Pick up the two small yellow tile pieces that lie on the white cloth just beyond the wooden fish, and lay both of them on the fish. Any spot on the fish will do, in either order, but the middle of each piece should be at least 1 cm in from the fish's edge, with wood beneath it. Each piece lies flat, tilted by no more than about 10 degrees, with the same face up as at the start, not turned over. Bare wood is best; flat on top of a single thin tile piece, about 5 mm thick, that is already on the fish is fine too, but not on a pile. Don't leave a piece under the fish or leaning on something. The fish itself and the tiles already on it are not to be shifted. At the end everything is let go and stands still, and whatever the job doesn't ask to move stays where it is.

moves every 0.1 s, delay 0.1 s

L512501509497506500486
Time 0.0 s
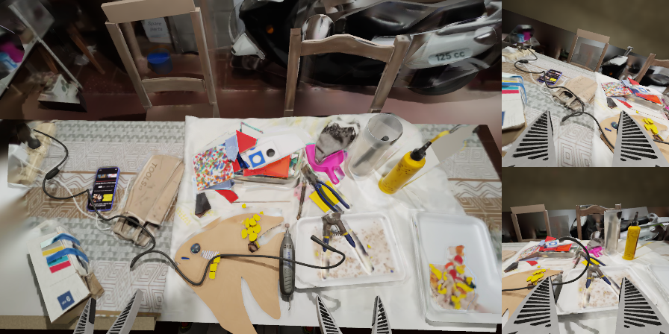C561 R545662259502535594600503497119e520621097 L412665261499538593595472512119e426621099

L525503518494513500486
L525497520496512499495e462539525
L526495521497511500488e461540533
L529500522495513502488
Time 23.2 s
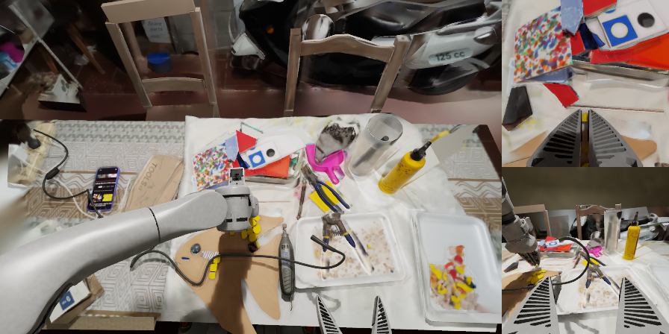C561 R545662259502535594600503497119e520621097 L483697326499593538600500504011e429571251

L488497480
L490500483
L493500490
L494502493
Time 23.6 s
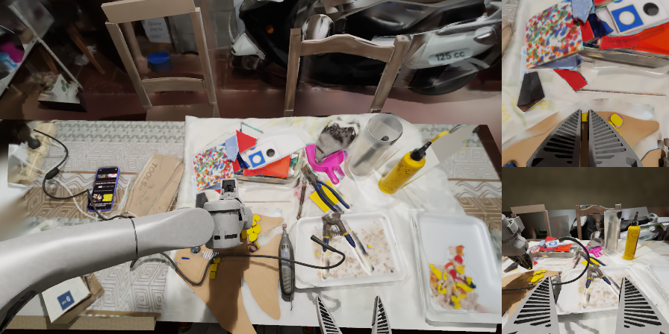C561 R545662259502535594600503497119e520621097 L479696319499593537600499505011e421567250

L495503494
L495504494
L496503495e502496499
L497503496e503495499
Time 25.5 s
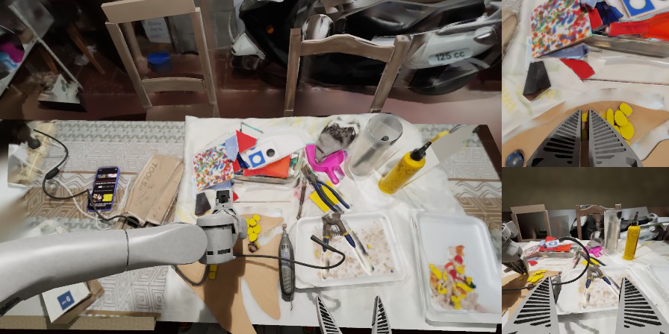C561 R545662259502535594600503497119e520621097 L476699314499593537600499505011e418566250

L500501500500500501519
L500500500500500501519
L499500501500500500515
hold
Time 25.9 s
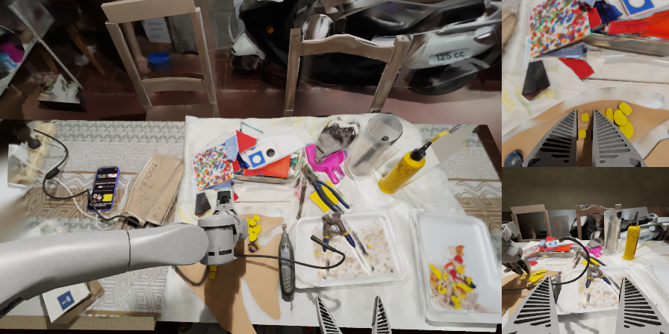C561 R545662259502535594600503497119e520621097 L476699313499593537600500505027e419566250

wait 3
L500496500
L500492499
L499473496500500500532
L497456491500500500532
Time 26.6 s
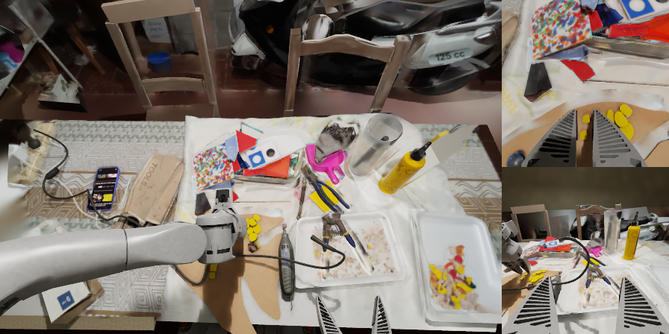C561 R545662259502535594600503497119e520621097 L475697314499593538600500505035e417564250

L493451485500500500526
L489453480500500500513
L493471487500499500506
L497488497
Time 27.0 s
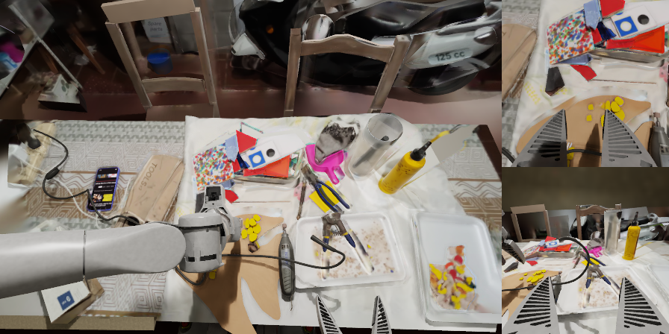C561 R545662259502535594600503497119e520621097 L472680308498593538600500504068e410553246

L499498498
L500499498
L500499498
L500499498
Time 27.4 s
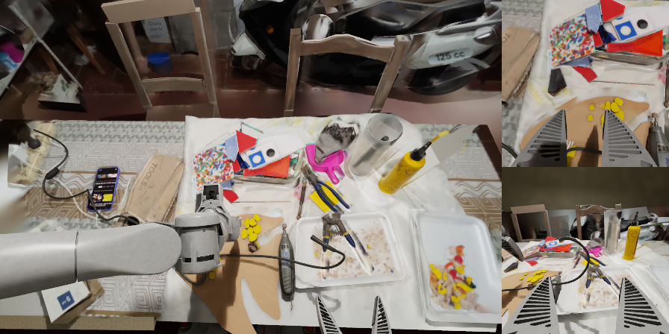C561 R545662259502535594600503497119e520621097 L472679308498593538600500505068e409552245

hold
hold
hold
hold
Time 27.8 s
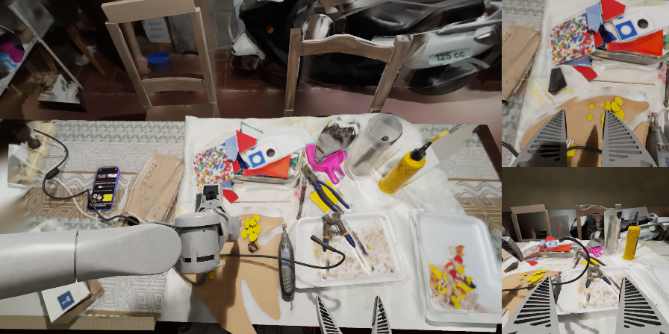C561 R545662259502535594600503497119e520621097 L472678307498593538600500505068e409552245

hold
hold
hold
hold
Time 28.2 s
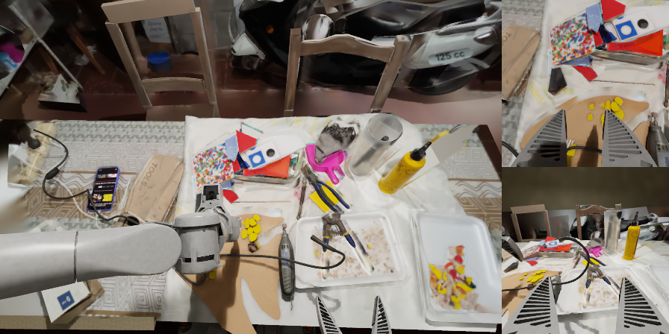C561 R545662259502535594600503497119e520621097 L472678307498593538600500505068e409552245

hold
hold
hold
hold
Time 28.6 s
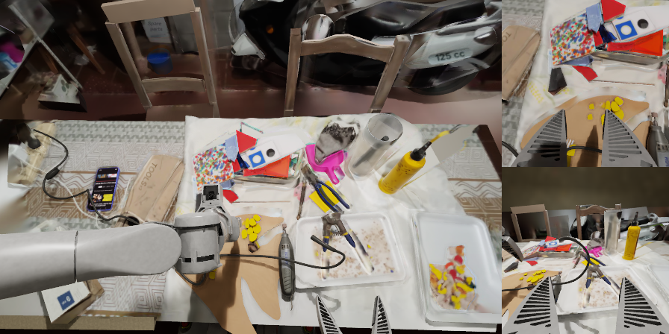C561 R545662259502535594600503497119e520621097 L472678307498593538600500505068e409552245

hold
hold
hold
hold
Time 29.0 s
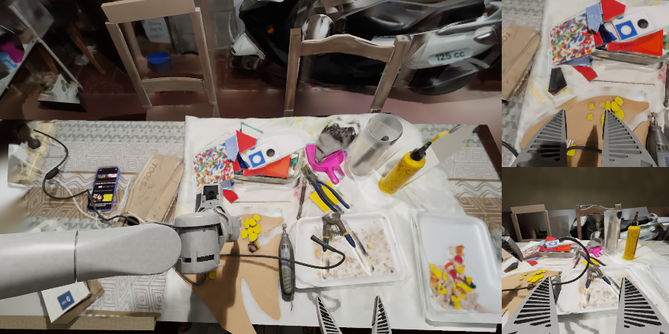C561 R545662259502535594600503497119e520621097 L472678307498593538600500505068e409552245

done
